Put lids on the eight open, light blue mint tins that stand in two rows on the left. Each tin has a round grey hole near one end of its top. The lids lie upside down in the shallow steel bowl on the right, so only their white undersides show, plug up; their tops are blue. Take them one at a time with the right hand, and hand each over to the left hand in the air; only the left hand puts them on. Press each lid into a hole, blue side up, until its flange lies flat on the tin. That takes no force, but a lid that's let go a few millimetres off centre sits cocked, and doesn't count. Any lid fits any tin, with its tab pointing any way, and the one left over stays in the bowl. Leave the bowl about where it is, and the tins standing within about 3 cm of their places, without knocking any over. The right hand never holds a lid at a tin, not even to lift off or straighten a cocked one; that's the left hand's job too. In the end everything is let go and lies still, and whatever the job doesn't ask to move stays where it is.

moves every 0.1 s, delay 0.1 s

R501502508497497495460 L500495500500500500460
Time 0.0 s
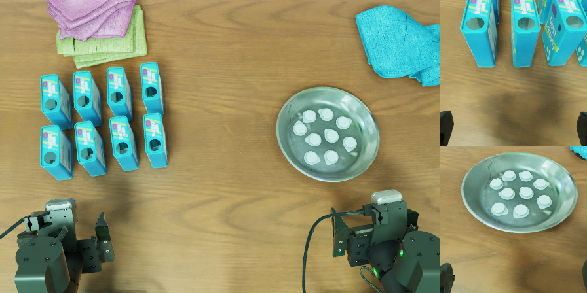C571 R564699291487555582598497518092 L442698285492561579599499511091

R502504516493494489460 L500491500500500500460
R505509533485486478461 L502478502498501499473
R508507546481479469479 L505464504498502499492
R510502561478467462490 L511453509495504498500
R512500571478459459500 L515450513493505497500
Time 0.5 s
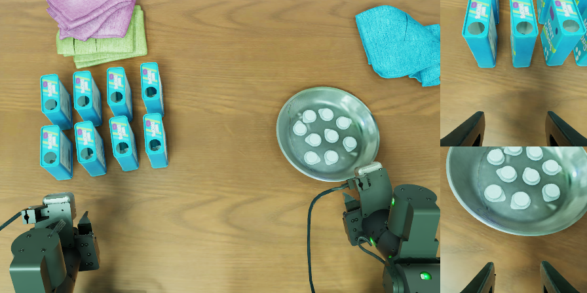C571 R565706300488576563592485536033 L443692286494566575600499509044

R513502576478451463500 L518452517489503496500
R514506573477448467500 L519456518488502497500
R512508563480452476500 L521463520488500498500
R510510554483457482500 L520468521489498499500
R507508535489470489500 L518472520490497499500
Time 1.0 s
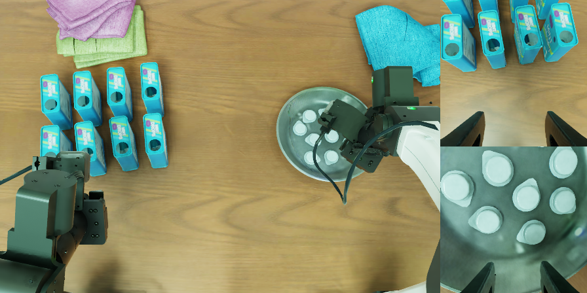C571 R569712325497598520548484586033 L452677291502581559600498499044

R505508522495481494500 L516474519491496500500
R503504511498489497500 L512478514495496500500
R502502509500494498500 L509482512498496500500
R502499509501497498500 L503486507501496500500
R502497510 L501488505503497500500
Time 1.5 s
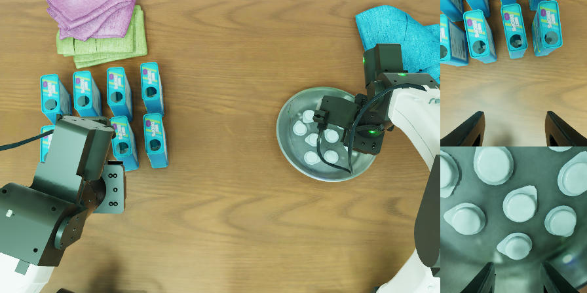C571 R570717330500600509528491595033 L458671297500589545600500501044

R501497510 L500491503503497500500
R501497510 L500491502503498500500
R501497510 L500491502503498500500
R501497510 L500491503503498500500
R501497507 L500493503503499499500
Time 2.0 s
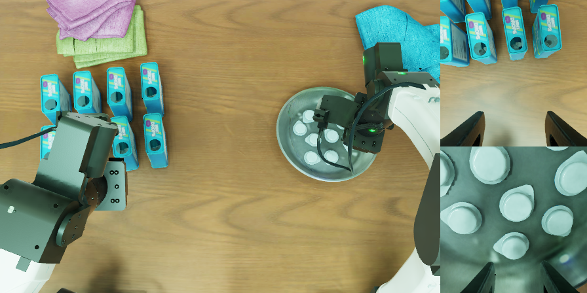C571 R570716331500600510528490596033 L459670298499589546600500502044

R500498504 L499496501
R500499502 L500498500
L500498500
L500498500
L500498500
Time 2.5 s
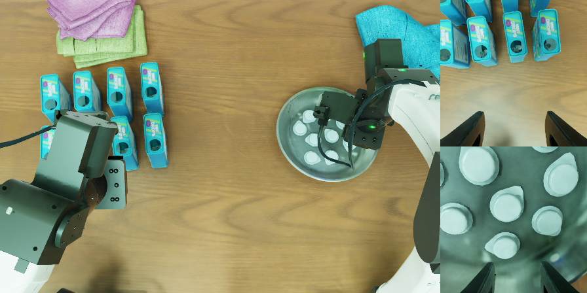C571 R571716333501599511528489596033 L459669298499588547600500503044

hold
hold
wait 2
R501504499498500500500
R503509499496500500500
R503516497494500500500
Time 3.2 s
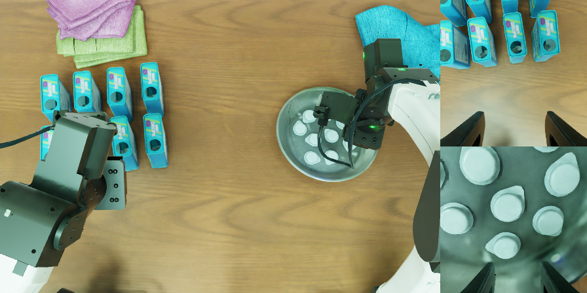C571 R571716333501600510527490596032 L458669298499588548600499503044

R503521494493500500500
R502519493493500500500
R502516494495500500500
R502508497
R502503499
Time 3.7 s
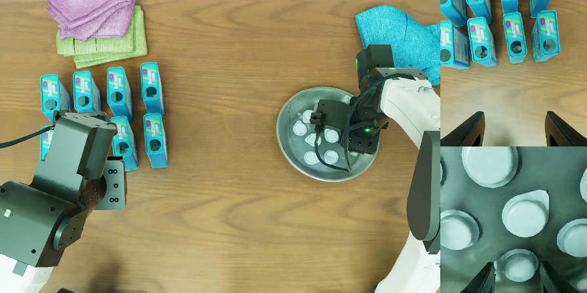C571 R571724330501600500527499596032 L458669298499588548600499503044

hold
hold
R502502500500501500494
R501503498499500500494
R501506497498500500500
R501508496497500500500
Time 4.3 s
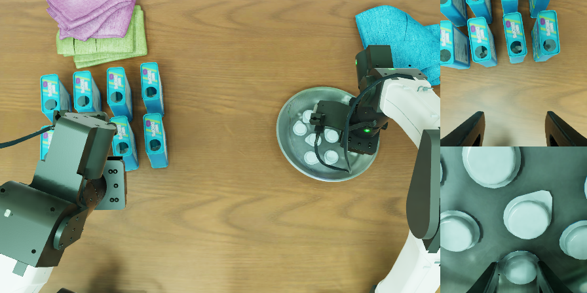C571 R571724330501600500526500596027 L458669298499588548600499503044

R501506497
R501504498
R501502499499501500483
R501501500500501500483
R501502499500501501491
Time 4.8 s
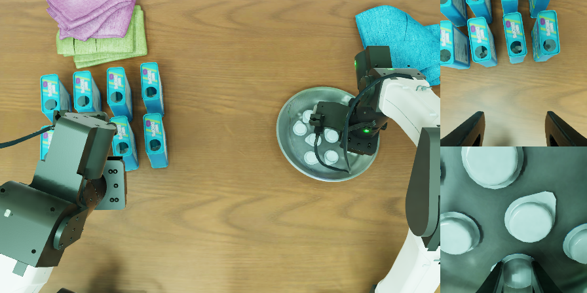C571 R571725330501600499526501597017 L459669298499588548600499503044

R501502499500501501494
R501502498499501500494
R501502498499501500494
R501502498499501500504
R501502499
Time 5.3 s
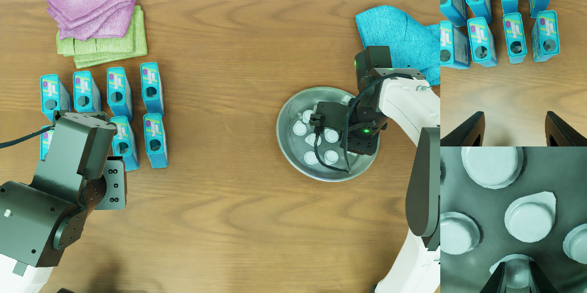C571 R571725330501600499526501597016 L459669298499588548600499503044

R501501499499500500490
R501501499
R501501499500500500504
hold
R501501499
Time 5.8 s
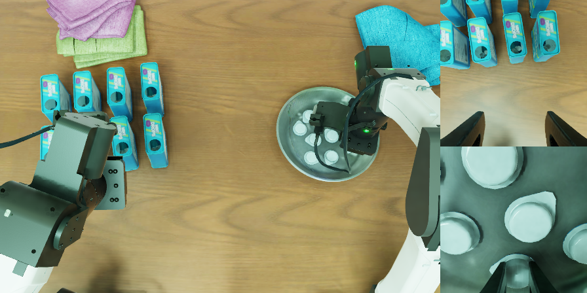C571 R571725330501600499526501597016 L459669298499588548600499503044

R501501498499501500490
R501501499
R501501499500500500504
R501495502502500500500 L504501503502496493500
R501490503503500500500 L507501505504492486500
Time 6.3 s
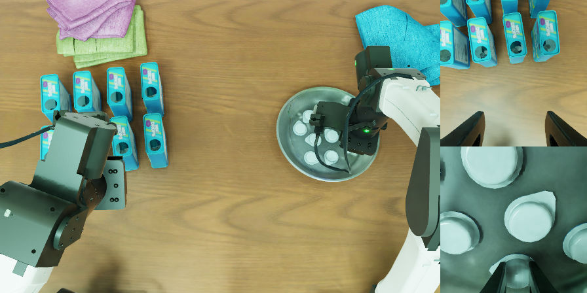C571 R571725330501600499526501596016 L459668298500587549600499503044

R497477505509502502490 L516505508508486470500
R493464509515504504490 L522512508508481456500
R480451505523508512504 L531519508506482442500
R467444503530513520500 L539521509505487433500
R450446492530515532500 L545524508501498429500
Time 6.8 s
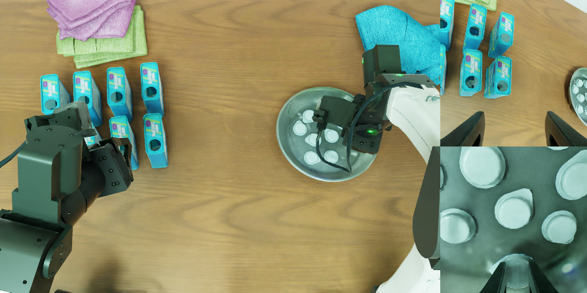C571 R570717332497599515531487594016 L465664308526563573586450513044

R438451484528515540490 L549527505496509429500
R426452476524510550490 L549529502490521437500
R417450472521504557504 L548533498485530446500
R413447467515494561500 L545537495480533460500
R412447462509484562500 L542539491476533471500
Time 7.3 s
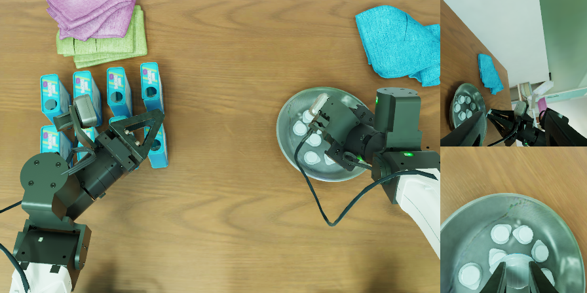C571 R549699330459569560557468576016 L481663318570505572522404486044

R415450459502473557490 L536531487478524482500
R418454454496465551490 L532526485481516490500
R427462454491460540504 L526517486487509495500
R436472454487457531500 L520514490491504497500
R450478460487462521500 L511514495492501499500
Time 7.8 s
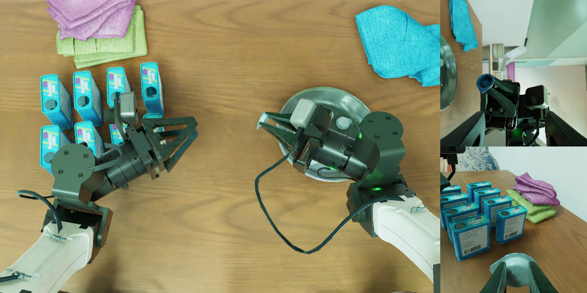C571 R520679323412514545544487589016 L493668316586498551500400497044

R460478467489467514490 L504514498493499500500
R474479477493477508490 L500514499494498500500
R484483483496485504504 L500514499494499500500
R491487487498491502500 L500514499494499500500
R492488490500493502500 L500514498494499500500
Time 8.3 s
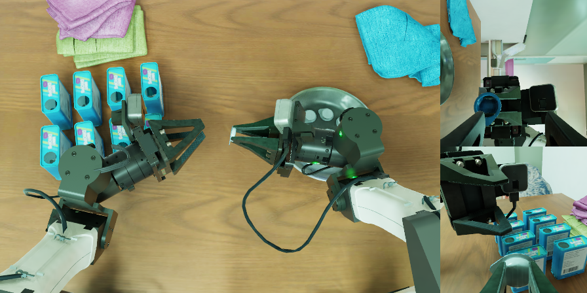C571 R509676316402503517517501599016 L495668315586498550499400498044

R493489492501495502490 L500512498495500500500
R493489493502495502490 L500509498496500500500
R495490495502497501504 L500505499
R497493497 L500502499
R499495498
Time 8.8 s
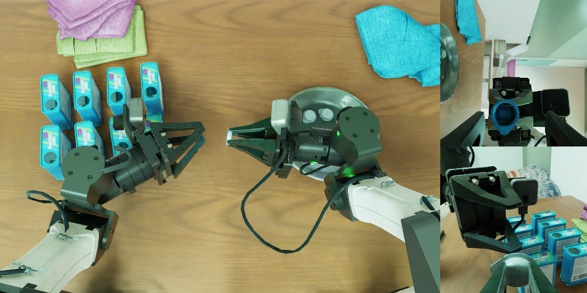C571 R507674314401502512512503599016 L495671315586501551499400503044

R500495499502500501490
R500495499
R500496499501500500504
R500498500
hold
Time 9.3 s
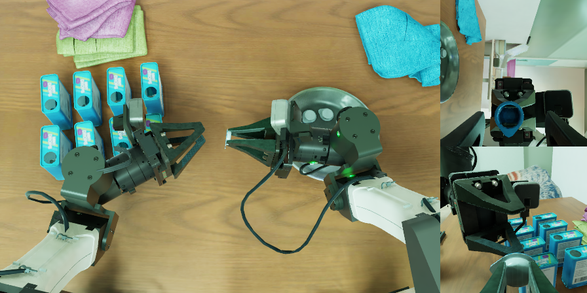C571 R507673314401501512512502599016 L495671315586501551499400503044

R500501501501500500490
hold
R500501500500500500504
L505501499
L510501498
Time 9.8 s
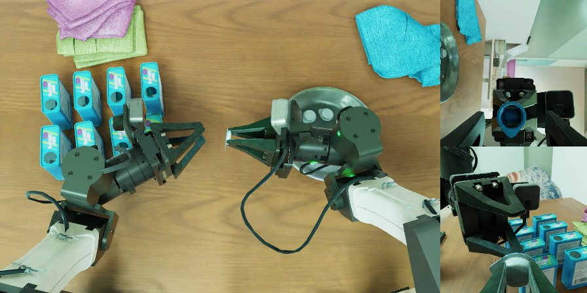C571 R507673314401501512512502599016 L495671315586501551499400503044

R500501500500500500490 L517502498
L520502500
R500501500500500500504 L518501502
L514498504502496500500
L507496506502496500500
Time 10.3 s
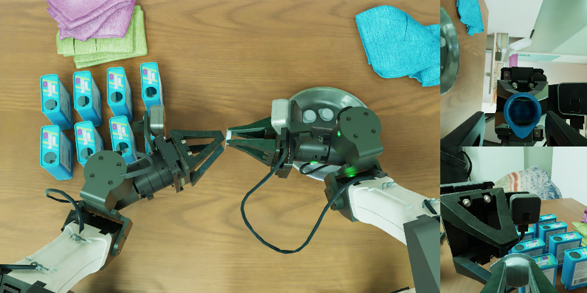C571 R507672314401501512512501599016 L503674312588503548500400506044

R500502500500500500490 L502495507503497500500
L500495507502498500500
R500502500499500500504 L500495506
R500502500 L500495506
R500502500 L500495506
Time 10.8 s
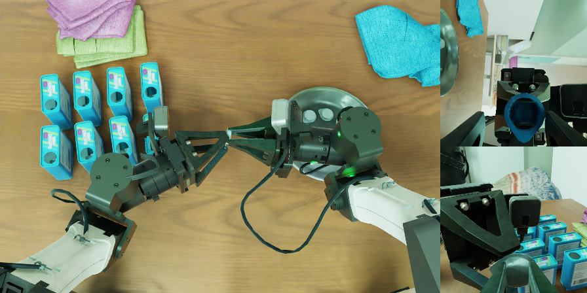C571 R507672314401501512512501599016 L505674312587502549500400505044

R500502500499500500490 L500495506
L500495505
R500502500499500500504 L500496503
L500497501
hold
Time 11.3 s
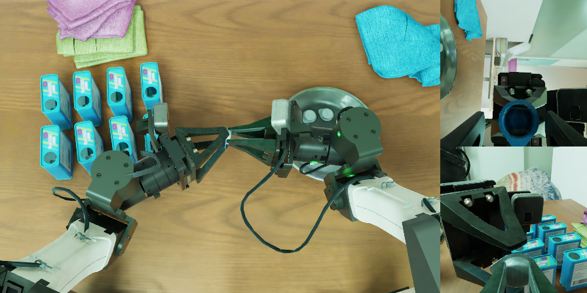C571 R507673314401501512512501599016 L505673314586502551500400504044

hold
R501501500499500500490
hold
R500501500500500499504
L500499500501500500476
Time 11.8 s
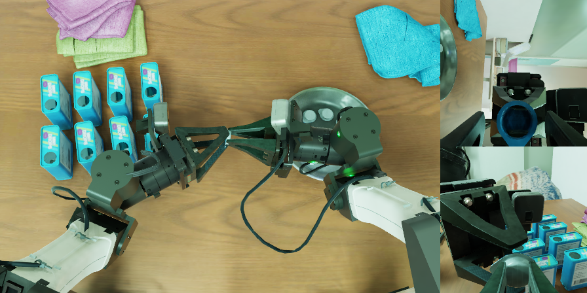C571 R507673314401501512512501599016 L505673314586502551500400504044

L500499500501500500476
L500499500500500500488
L500499500500500499492
L500499500501500499492
L500499500500500499491
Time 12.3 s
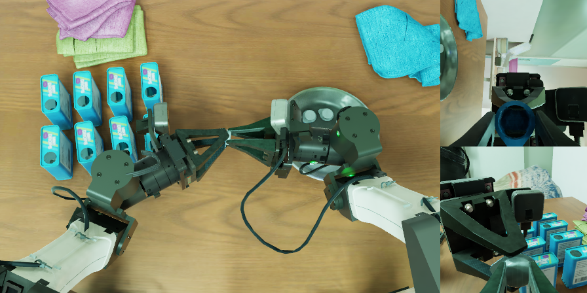C571 R507673314401501512512502599016 L505673314586502551500400504030

R500498500501500500517
R500498499501500501517
R500497499501500501511
R500498499
hold
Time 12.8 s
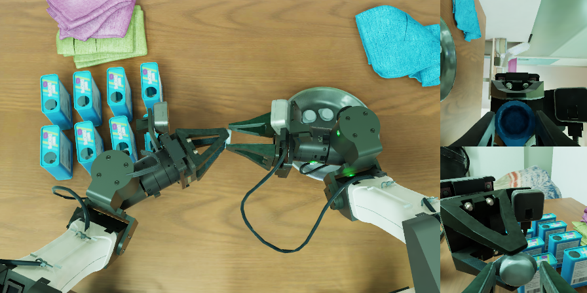C571 R507673314401501512512501599031 L505672314586501551500400503030

hold
R505500499 L496501500
R509501499498501500500 L492501500499500501490
R522506503494508498500 L483505501497495506490
R535511508491514497500 L475507500495491511490
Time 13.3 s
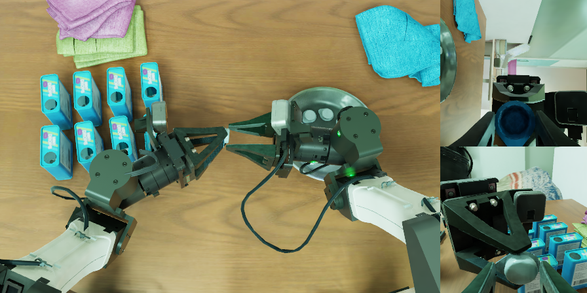C571 R507673314401501512512501599032 L503673314585504552501400506030

R547519516486525494500 L469506500496486522490
R552525523483532491500 L466507503497483531490
R556531532480539484500 L466503508501486545490
R559533539479542478500 L468502513502490555490
R564535546479541469500 L469505513503500565490
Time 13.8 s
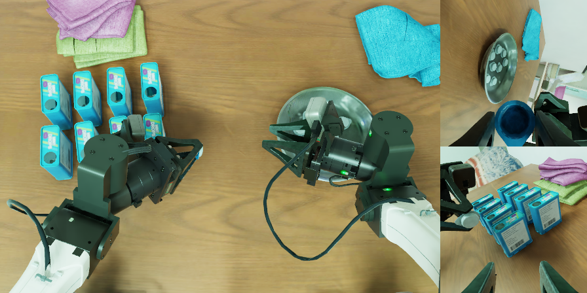C571 R525684317411523539545529584032 L492682312567548557535412533030

R569529555481538463500 L468510513501508571490
R572529556480530456500 L467515514500514570490
R574536554476524453500 L466514514499519567490
R572544547473516453500 L468512513500517553490
R571545542473510454500 L470511513500514541490
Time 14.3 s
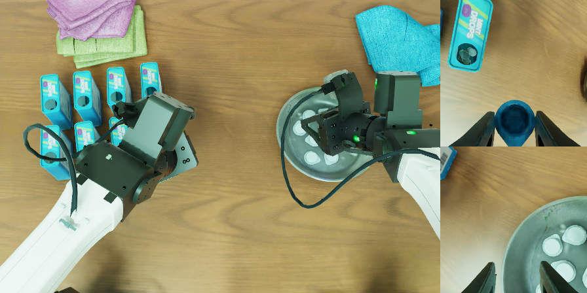C571 R547698332454578543585526545032 L484688313514589543592472528030

R563541534475503459500 L474510510501507526490
R557538528478499464500 L478509508501502516490
R543529519485498474500 L482508505501500509490
R532523512490498482500 L485510503500499506490
R522514506494499489500 L486511500498499505490
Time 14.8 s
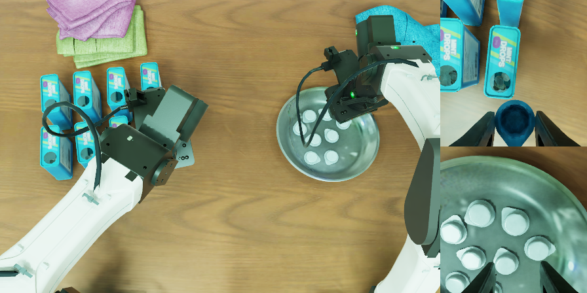C571 R564713342493599513592501539032 L478690317495590544597495522030

R516509504496500493500 L488512496497500506490
R512506502497500495500 L490512495497500505490
R511505501498500497500 L490512495497500505490
R509505501498500497500 L490512495496500505490
R509505501498500498500 L491512495497500505490
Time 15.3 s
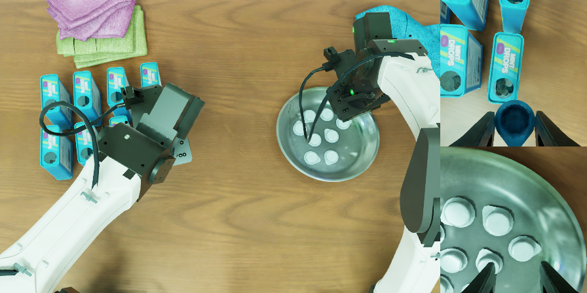C571 R566714343499600510592497540032 L477691318494589545597496523030

R509505501498501498500 L492509496497501504490
R508505501 L495506497498501503490
R507505500 L497502499
R504503500 L499502498
R502501500
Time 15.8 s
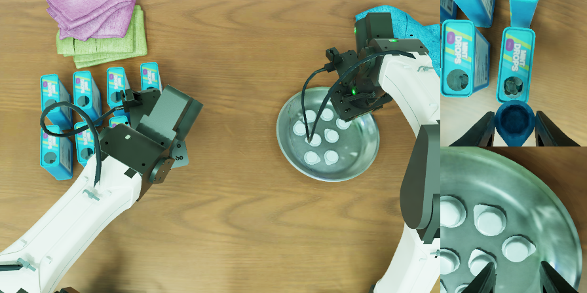C571 R568716343501600508592496539032 L475693317491590543598500522030

hold
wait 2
R501504499498500500500 L500503501
R502509498497500500500 L499506503
R502517496495500500500 L498512507501499499490
R501522493494500500500 L498515511
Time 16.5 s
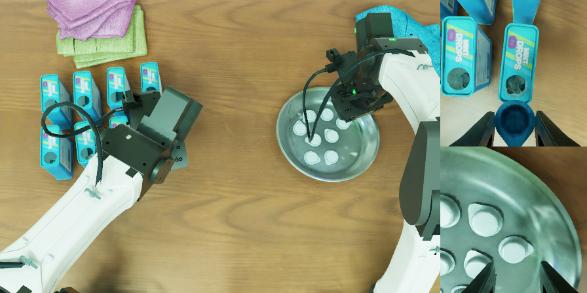C571 R569717343501600506592497539032 L474695317490590542598501522030

R500520494494499500500 L498516511
R500517494495500500500 L499516511
R500509497 L500511508
R500504499 L501507505
L503502503
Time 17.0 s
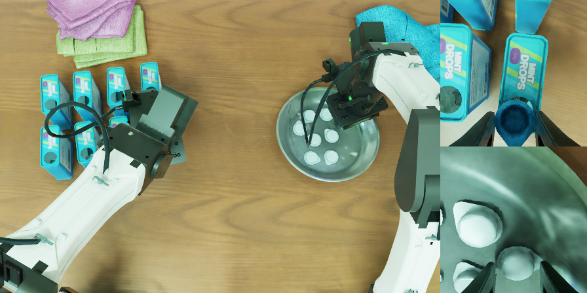C571 R569724341501600499592499540032 L473701321489590543597501524030

L503500503
L503500503
L503500503501501497490
L504500502501501497490
L503500500
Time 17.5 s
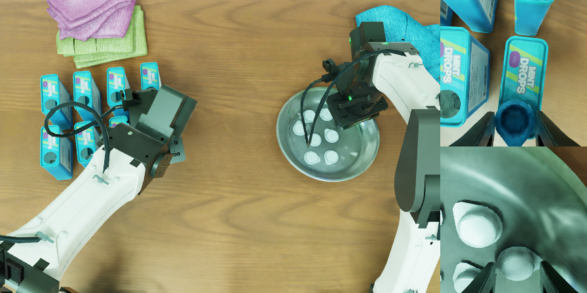C571 R569724341501600499592499540032 L473701321489589543597500523030

L503499500
L502499501
L501499501
hold
hold
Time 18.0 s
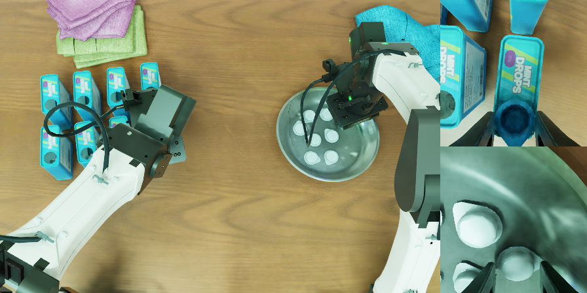C571 R569724341501600499592499540032 L474702321491590543597499522030

hold
R500501499499499500494 L500501500500500501490
R500502499499499500494 L500504499499500501490
R500504498 L499505499
R500505498498500500500 L499506499
R500504497 L500505500
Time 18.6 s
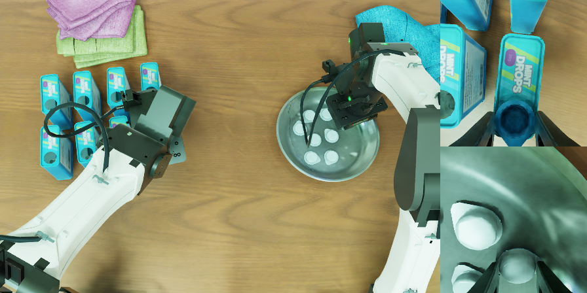C571 R569725341501600498592500540027 L474702321491590543597499522030

R500504498 L500504500
R500504498 L500504500
R500504498 L500503501
R500502498499500500483 L499503501498500502490
R500501498500500500483 L500503500
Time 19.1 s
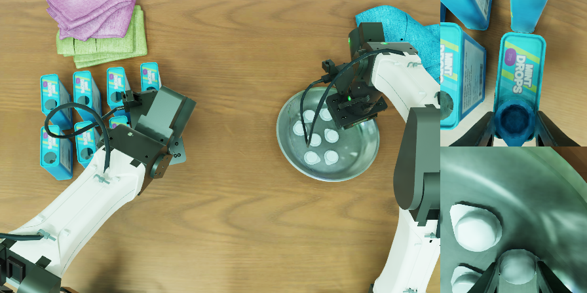C571 R569725341501600498592500540022 L474703321491590542597499522030

R499501498500500500492 L500500501
R499502497499500500494
R499502496499500500494
R499502497499500500494
R499502496
R499502496
R499502497
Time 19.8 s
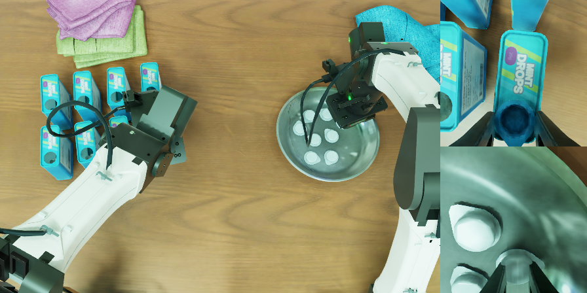C571 R569725341501600498592500540016 L473704321490590542597500522030

R499502496
R499502497
R499501497
R500501497
R500501497
R499501498
R499496499501499500490 L500499501501500500515
R500490501503499500490 L500499501501500500515
R497478503507500502504 L500499500501500499510
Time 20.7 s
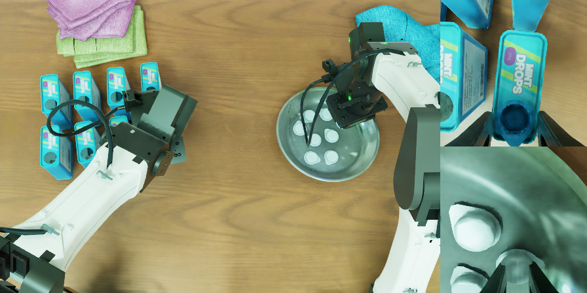C571 R569725341501600498592500540016 L473704321490590541597501522038

R494466506512500503500 L500498500
R486455507520500508490 L501491501503500498500
R477445509526501512490 L501484501505500497500
R465445501529500519504 L502474502509498492500
R457450495529499525500 L504467502512497487500
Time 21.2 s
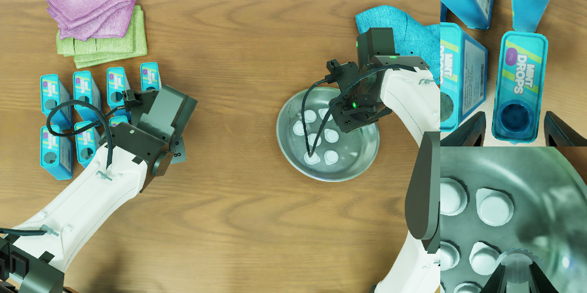C571 R567717339496599515592498539016 L473702321490590543597500522043

R447453485529494530500 L508466499514492473500
R440452481530491534490 L511473495513488459500
R434448477531485536490 L515477488512488444500
R431445473530481538504 L522477484511490433500
R430445469528474537500 L528475479509500428500
